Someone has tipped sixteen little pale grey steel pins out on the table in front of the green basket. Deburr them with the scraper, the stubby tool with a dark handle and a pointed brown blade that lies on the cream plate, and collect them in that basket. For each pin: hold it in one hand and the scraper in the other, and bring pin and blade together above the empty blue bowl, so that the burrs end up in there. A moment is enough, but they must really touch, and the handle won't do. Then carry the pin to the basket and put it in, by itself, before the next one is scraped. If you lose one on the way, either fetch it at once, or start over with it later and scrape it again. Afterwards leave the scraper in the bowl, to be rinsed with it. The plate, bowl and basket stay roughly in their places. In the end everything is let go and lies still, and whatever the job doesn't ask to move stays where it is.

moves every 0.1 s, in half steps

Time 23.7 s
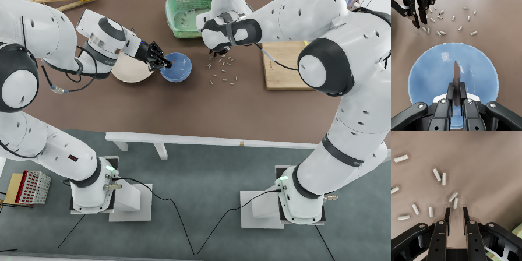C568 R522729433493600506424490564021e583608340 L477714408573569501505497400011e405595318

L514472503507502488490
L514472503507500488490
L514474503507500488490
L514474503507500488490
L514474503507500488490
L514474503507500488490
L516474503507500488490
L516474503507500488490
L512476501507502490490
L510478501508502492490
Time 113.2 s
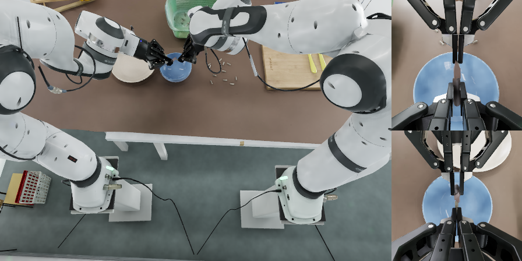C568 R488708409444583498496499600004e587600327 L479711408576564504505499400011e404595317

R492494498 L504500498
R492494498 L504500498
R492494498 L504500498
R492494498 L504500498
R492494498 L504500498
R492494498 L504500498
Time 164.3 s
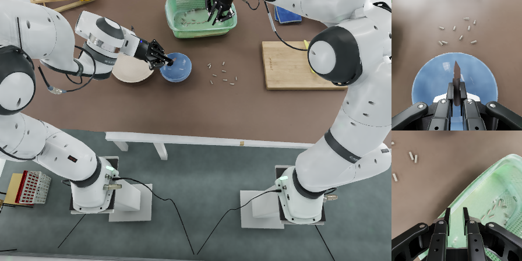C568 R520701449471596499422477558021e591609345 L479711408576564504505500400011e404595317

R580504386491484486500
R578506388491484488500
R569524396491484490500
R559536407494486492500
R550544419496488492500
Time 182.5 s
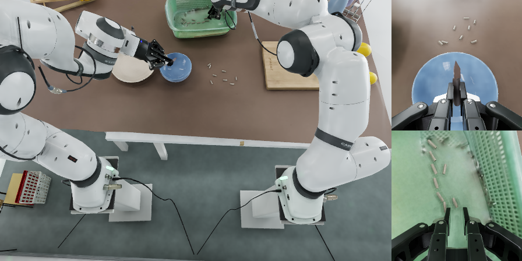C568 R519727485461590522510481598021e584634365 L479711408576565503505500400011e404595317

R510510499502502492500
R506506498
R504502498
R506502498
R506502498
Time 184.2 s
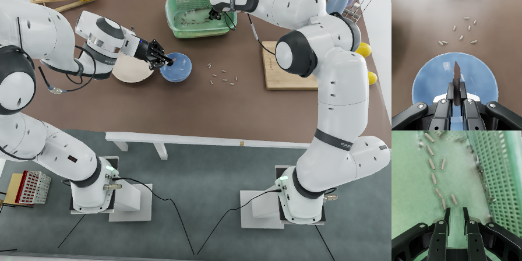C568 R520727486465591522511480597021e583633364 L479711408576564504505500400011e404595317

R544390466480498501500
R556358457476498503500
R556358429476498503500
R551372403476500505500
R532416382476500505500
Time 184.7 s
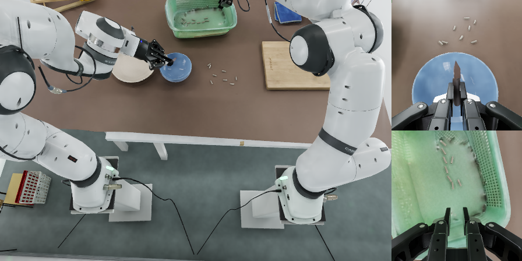C568 R529707480466593513511490599021e588624359 L479711408576564504505500400011e404595317

R515456369478498505500
R505482366478498507500
R499494394482498507500
R501494396484498507500
R503488394484500509500
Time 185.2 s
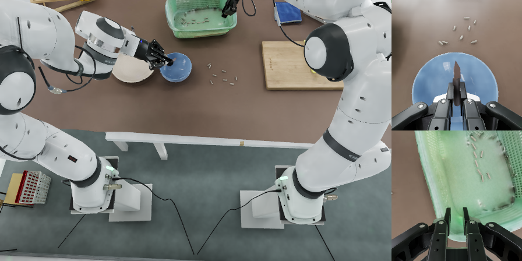C568 R532703461466594504511500599021e591612349 L479711408576564504505500400011e404595317

R502486384482500509500
R503482402486500509500
R503480398486500509500
R503480394484500509500
R502482384482500509500
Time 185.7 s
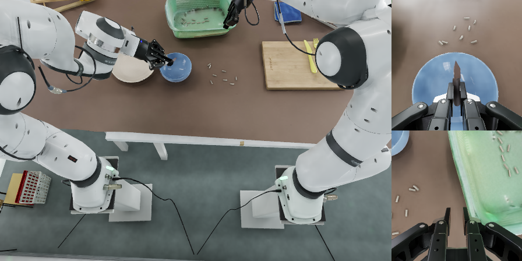C568 R533703446466594497512507599021e593606340 L479711408576564504505500400011e404595317

R501482404486500507500
R501482400486500507500
R501482396484500509500
R502484384482500509500
R501484406486500509500
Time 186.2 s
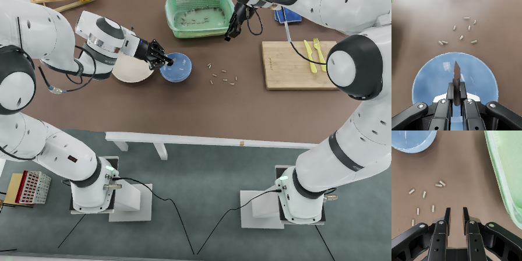C568 R534703431465593490512515598021e595601332 L479711408576564504505500400011e404595317

R501498410490500505500
R500512414492500500500
R498522416492500498500
R497518434
R496520454500502496500
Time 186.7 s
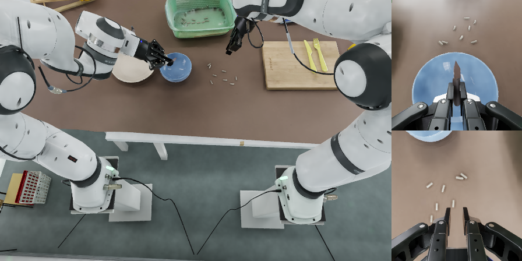C568 R535707419468593485512520597021e596598326 L479711408576564504505500400011e404595317

R496520468502502492500
R497520476503502490500
R497518480503500490500
R495512484504500492500
R497510488504500492500
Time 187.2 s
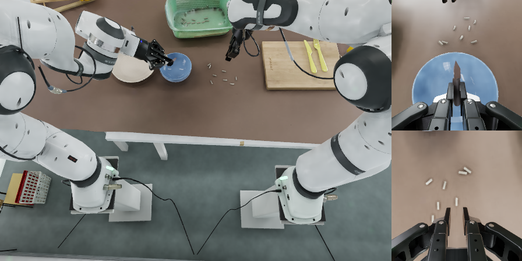C568 R536713415474596487516518597021e595598325 L479711408576564504505500400011e404595317

R497510490503500490500
R495510490503500488500
R493512490503500488500
R492512492501500490500
R492508494502498494500
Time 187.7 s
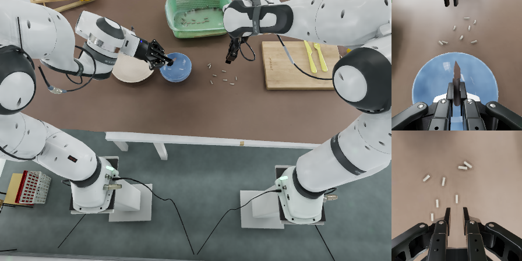C568 R536715414482598489518515597021e594598325 L479711408576564504505500400011e404595317

R494504498
R494502500
R494500500
R494500500
R494500500
R494500500
R496500500
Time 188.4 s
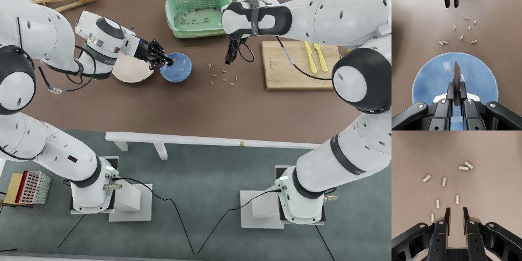C568 R536716414483598489517514598021e594598325 L479711408576564504505500400011e404595317

hold
hold
hold
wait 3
R500522500504500494500
R500542498507500488500
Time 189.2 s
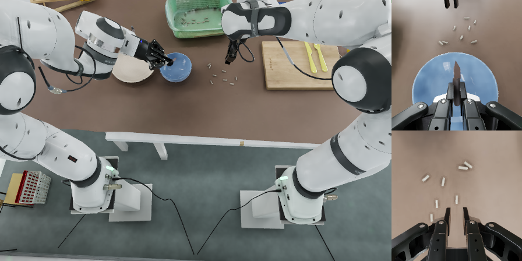C568 R536717414484598490517512598021e594598325 L479711408576564504505500400011e404595317

R500558492511500483500
R497560486511500481500
R497548486509500486500
R497536486509500486500
R499526490509502486500
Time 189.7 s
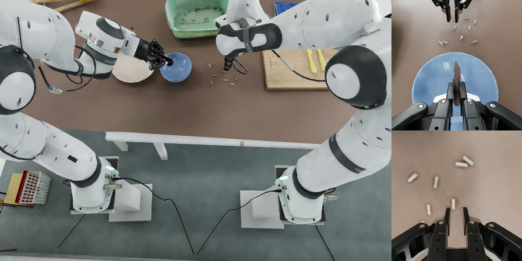C568 R536726413495600497517504598021e592600328 L479711408576564504505500400011e404595317

R502522492509502486500
R502520492506502492500
R502520494
R504518496
R506516498
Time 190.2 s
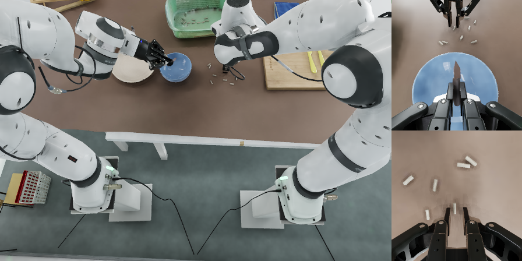C568 R535729413499600499518501598021e590601329 L479711408576564504505500400011e404595317

R506514498
R506512496
R506508496
R506504496
R506502496
R506504496
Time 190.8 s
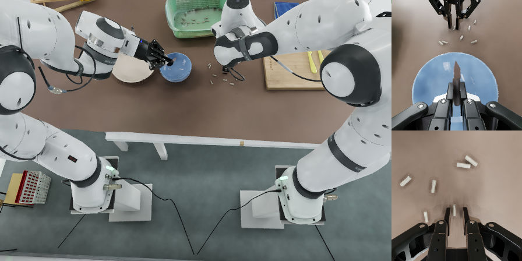C568 R535731413499600499518501598021e590601330 L479711408576564504505500400011e404595317

R506502496
R506502496
R506502496
R506502496
R508502494
R510502491
R510502491
R510502491
R510502491
R510502491
R510502491
R510502491
R510502491
R510502491
R513502487
R515502485
R515502485
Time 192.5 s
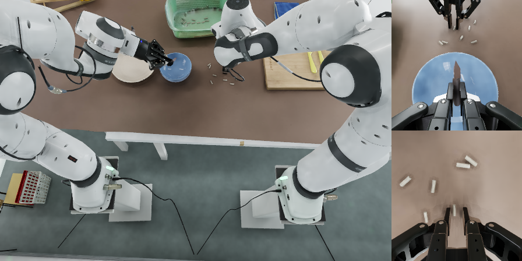C568 R535731413499600500518500598021e590601330 L479711408576564504505500400011e404595317

R515502485
R515502485
R515502485
R513502487
R511502487
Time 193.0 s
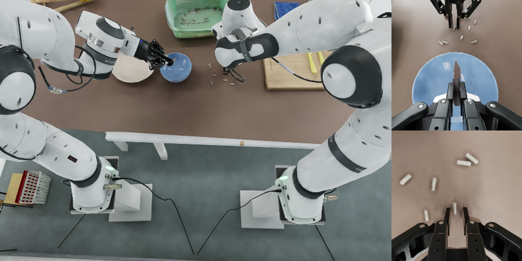C568 R536731412499600501518500598021e590601329 L479711408576564504505500400011e404595317

R509502490
R509502490
R509504490498500498486
R509504490498500498486
R509504490498500498480
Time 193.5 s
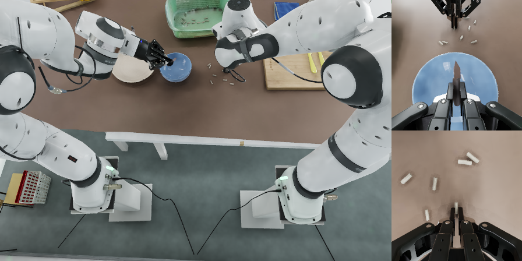C568 R536731412499600500518500598007e590600329 L479711408576564504505500400011e404595317

R508504492500500498493
R508502492500500498494
R508500492
R508494492
R508486492
R496466492499496510497
R482446491499490522497
R455434490498488530497
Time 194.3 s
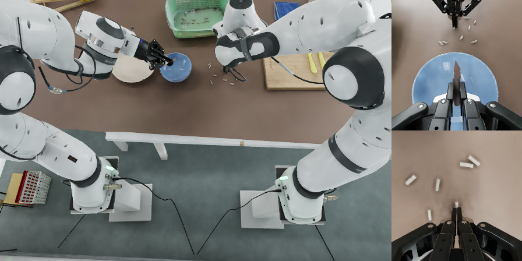C568 R534729412495600500517501599004e591600328 L479711408576564504505500400011e404595317

R437428489500488532497
R425432488502488530497
R415438488501488528497
R409440491499488528497
R408442495500488530497
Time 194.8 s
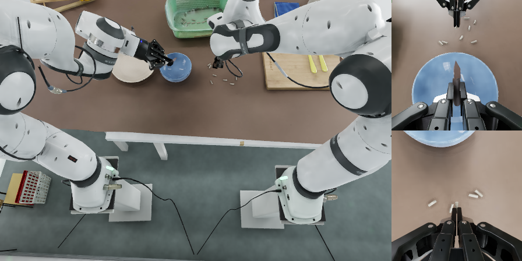C568 R521719410479598500510503599004e591598323 L479711408576564504505500400011e404595317

R402444497500488530497
R400448499502488530497
R396454497502488530497
R394462497502488532497
R396472499502488534497
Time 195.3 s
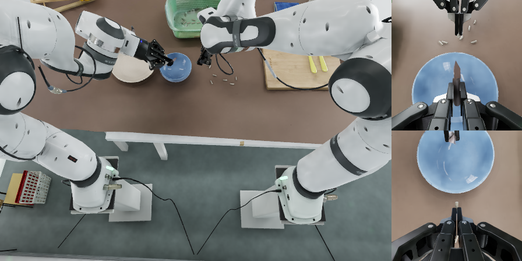C568 R505712408463593499504502600004e590598323 L479711408576564504505500400011e404595317

R404480503502488532497
R414486506502488532497
R426490508502488530497
R436488509501490528497
R448488511501492524497
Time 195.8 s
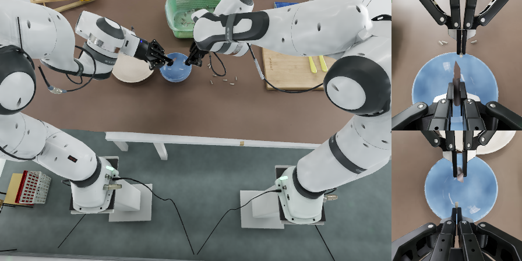C568 R494711407450586498498501600004e588599325 L479711408576564504505500400011e404595317

R455484512501494518497
R458480510501496516497
R458476510501496514497
R464478508501496512497
R464478508499496512497
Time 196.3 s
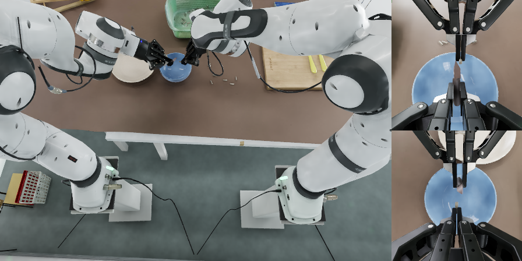C568 R491710407446584499497500600004e588600326 L479711408576564504505500400011e404595317

R462476508499498510497
R466480508499498510497
R468482508499498510497
R472486507498498508497
R474486507498498508497
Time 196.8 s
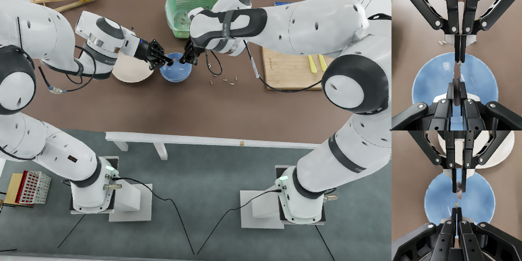C568 R489709407446584499496499600004e588600327 L479711408576564504505500400011e404595317

R476488507498498508497
R476488505498498508497
R476488505498498508497
R476488505498498508497
R476488505498498508497
R476488507498498508497
R480488507498498508497
R488492507498498506497
R490492505
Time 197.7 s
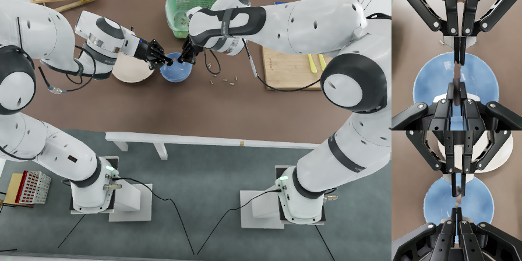C568 R487708408444583498496499600004e587601327 L479711408576565504505500400011e404595317

R490492503 L502498498
R492492502 L504498498
R492492502 L504498498
R492492502 L504498498
R492492502 L504498498
R492492502 L504498498
R492492502 L504498498
R492492502 L504498498
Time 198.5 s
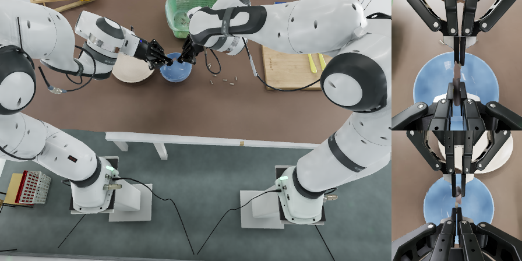C568 R487708408443582498496500600004e587601328 L479711408576565504505500400011e404595317

R492492502 L504498498
R492492502 L504498498
R492492502 L504498496
R492492500 L504500496
R494494500 L504500494
R494494500 L504500494
R494494498 L506500494
R515496511502504498497 L506500494
R533498524504508498497 L506500494
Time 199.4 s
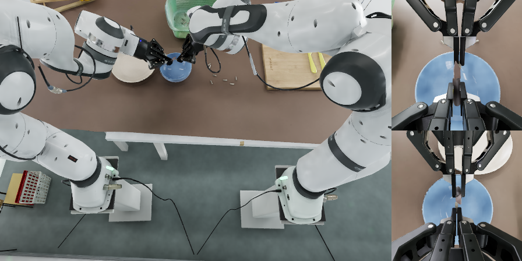C568 R487708409443582497495500600004e588601328 L479711409576564504506500400011e404595317

R547496550506510496497 L506500494
R558494575508512494497 L506502492
R556496573508510494497 L504502492
R554506573505508490497 L496502500
R550514574503506488497 L492500504
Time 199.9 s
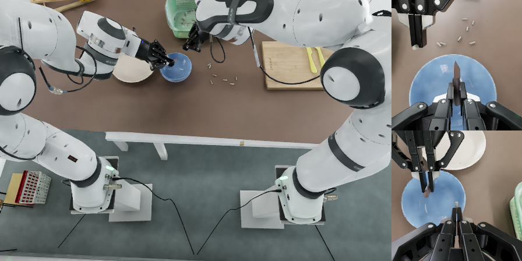C568 R493704421442581505502496600004e589601330 L480711407576564503504500400011e404595317

R548518580503506488497 L490500507
R539520562499506488497 L490500507
R541520564499506488497 L490500507
R542516568499506488497 L490500507
R546514578499506488497 L490500507
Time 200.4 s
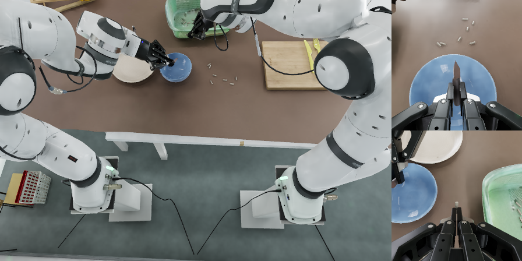C568 R497703436444582509505493600004e589604336 L480711407576564503504500400011e404595317

R541514562499506488497 L492500504
R541516566499506488497 L494500504
R542516568499506488497
R544514578499508488497
R539516562499506488497
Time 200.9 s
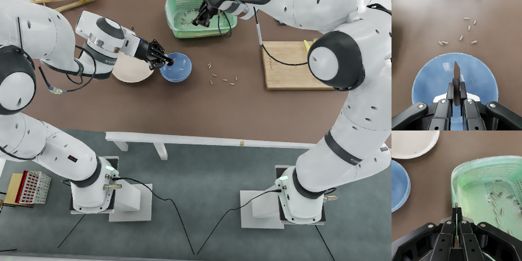C568 R502701449445583512508491599004e589608342 L479711408576564504505500400011e404595317

R539518566499506488497
R540518570499506488497
R542516580501508488497
R537518562499508488497
R527534565499508488497
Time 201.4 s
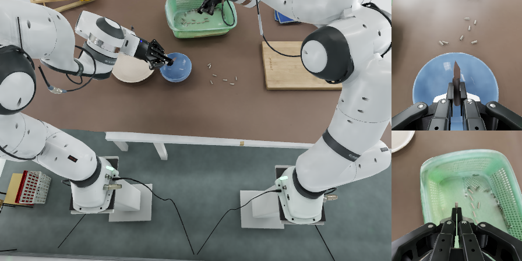C568 R507700464446583516512488599004e588614350 L479711408576564504505500400011e404595317

R520548569499508486497
R514558579501508486497
R511552560499506488497
R496568548499506488497
R484582535501506486497
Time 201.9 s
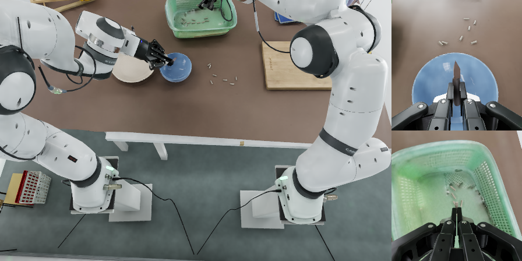C568 R507706476448583519515487598004e586623358 L479711408576564504505500400011e404595317

R476590531503508486497
R479578525503508486497
R481574523505508486497
R485566521505508488497
R489558519505508488497
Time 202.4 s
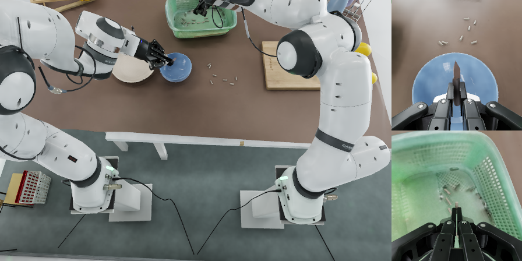C568 R501717480450584521517486597004e581631363 L479711408576564504505500400011e404595317

R493552516505508488497
R497546512505508488497
R500536508505506488497
R502532506505506488497
R502530506505506488497
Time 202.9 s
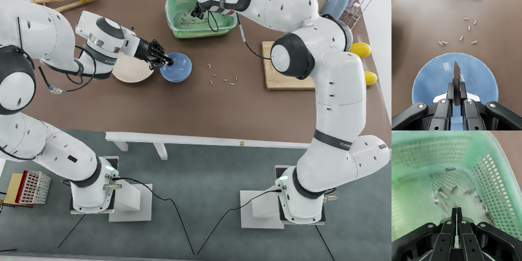C568 R499722482450584523520485597004e579636364 L479711408576564504505500400011e404595317

R502532506505506486497
R502534504505506486497
R500536504505508488497
R502532504505506488497
R506526502503504488517
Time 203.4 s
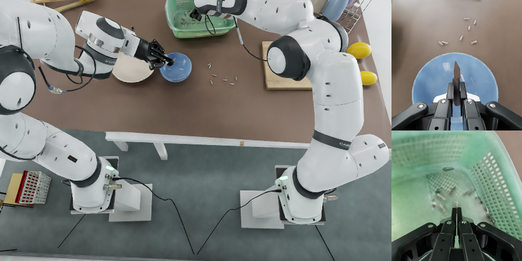C568 R498725483452584526522483596004e577637365 L479711408576564504505500400011e404595317

R508522502503504488517
R510518501503504488517
R510518499503502488506
R510518497503502488500
R510518497503502490500
R510518497503502490500
R510518495503502490500
R510518495503502490500
R510520495503502490500
R510520495501502490500
R510520495501502490500
R510518495501502490500
R510518495501502490500
R510518495501502490500
R510518495501502490500
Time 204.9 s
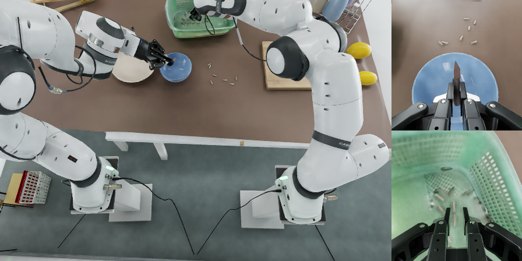C568 R498725484453584526523483596021e577638365 L479711408576564504505500400011e404595317

R510518495501502490500
R508516496501502490500
R506512496502502492500
R504506496
R504502498
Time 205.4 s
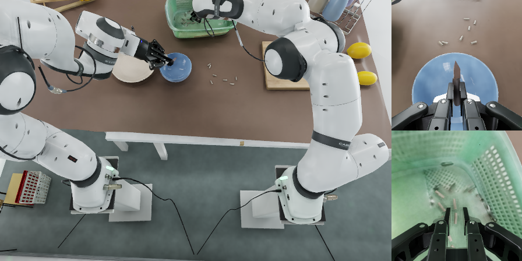C568 R498727483456586527523482596021e576638365 L479711408576564504505499400011e404595317

R504502498
R506502498
R504502498
R504502498
R504502498
R504502498
R519470487494500498500
R535440476488502499500
R552404463480502497500
R568376450476502497500
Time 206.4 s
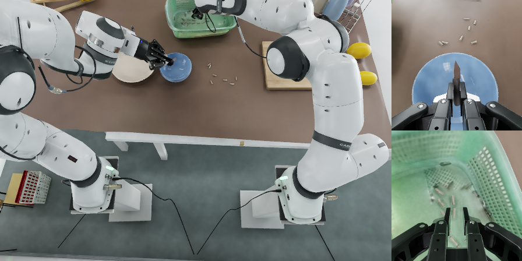C568 R500723483457587525524484596021e577636364 L479711408576564504505499400011e404595317

R576368428474500497500
R579376408472500497500
R566414388474500495500
R550448375476500497500
R535474372478500497500
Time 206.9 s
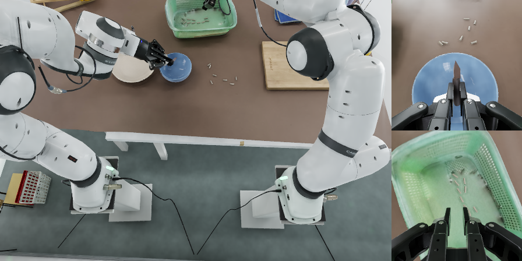C568 R513702471460591513525498597021e584620355 L479711408576564504505499400011e404595317

R527492368478500499500
R525494369478500501500
R523492369480500501500
R523488367480502503500
R523486367480502503500
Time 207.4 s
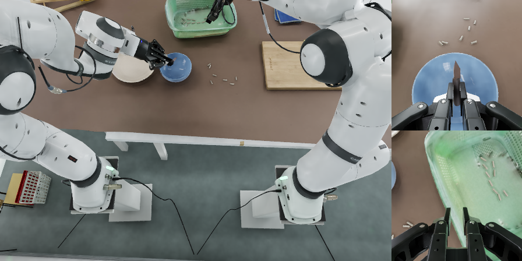C568 R517702453462593504527506596021e588610345 L479711408576564504505499400011e404595317

R523484367478502503500
R525484367478502503500
R523484367480502503500
R523486369480502505500
R523488369480502505500
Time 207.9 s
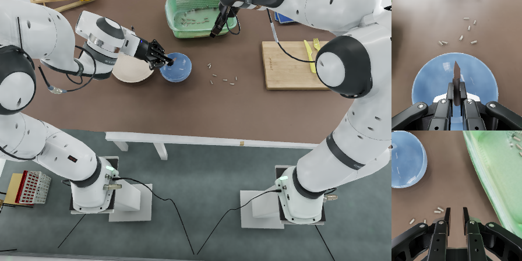C568 R520702436464593496528515595021e591603335 L479711408576564503505500400011e404595317

R523490371480502503500
R524490373480502503500
R520508383484502499500
R517522395488502497500
R513530409492504494500
